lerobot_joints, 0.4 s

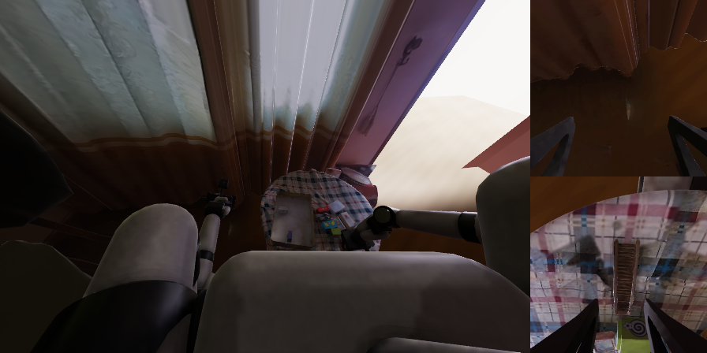R joints -32 67 -72 -97 -91 -37 -23, 298 -305 51, -1 -1 -100, -9 100 -1, 43. L joints 17 16 2 -109 -4 42 -3, 529 283 78, 71 14 -69, -3 -97 -22, 89. Torso joints 508. Base. Camera 65 61 722, 70 0 -72, 0 -100 0
{"right_j1.pos": -31.5, "right_j2.pos": 67.2, "right_j3.pos": -71.7, "right_j4.pos": -96.7, "right_j5.pos": -91.5, "right_j6.pos": -36.7, "right_j7.pos": -23.2, "right_grip.pos": 47, "left_j1.pos": 17.4, "left_j2.pos": 15.7, "left_j3.pos": 2.4, "left_j4.pos": -109.0, "left_j5.pos": -4.2, "left_j6.pos": 42.5, "left_j7.pos": -2.5, "left_grip.pos": 99, "t1.pos": 508.2, "forward.pos": 0.0, "left.pos": 0.0, "turn_left.pos": 0.0}

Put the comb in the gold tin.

{"right_j1.pos": -29.7, "right_j2.pos": 65.1, "right_j3.pos": -71.1, "right_j4.pos": -94.1, "right_j5.pos": -93.8, "right_j6.pos": -36.4, "right_j7.pos": -21.9, "right_grip.pos": 48, "left_j1.pos": 17.4, "left_j2.pos": 15.7, "left_j3.pos": 2.4, "left_j4.pos": -109.0, "left_j5.pos": -4.2, "left_j6.pos": 42.5, "left_j7.pos": -2.5, "left_grip.pos": 100, "t1.pos": 508.2, "forward.pos": 0.0, "left.pos": 0.0, "turn_left.pos": 0.0}
